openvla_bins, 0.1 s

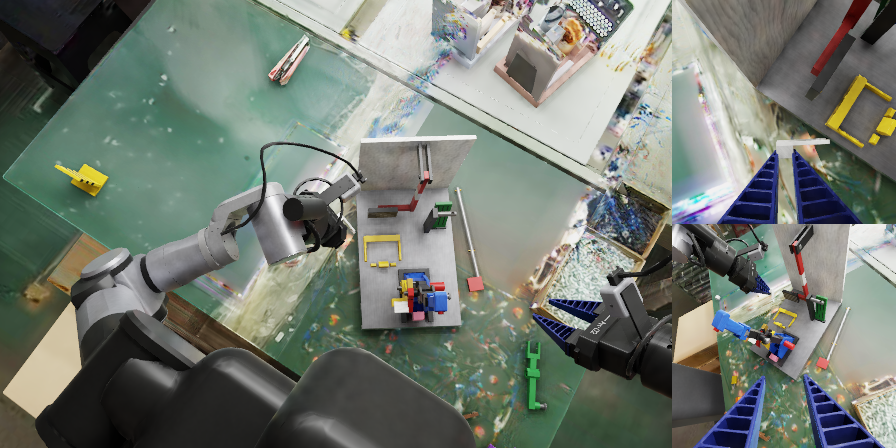R 322 131 821, -61 -29 74, 75 -50 43, 40. L 2 -10 1100, 39 -5 92, 62 75 -22, 15. Camera 1130, 0 -28 -96

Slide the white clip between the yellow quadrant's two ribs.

128 128 128 128 128 128 99 140 138 124 128 134 150 0
